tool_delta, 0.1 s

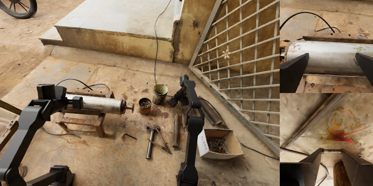R 271 830 582, -17 97 18, -73 0 -69, 35. L -365 590 420, 3 66 75, 100 0 -4, 86. Camera 863, 1 78 62, 100 -1 0

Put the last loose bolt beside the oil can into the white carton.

R500500485500500499496 L500500500
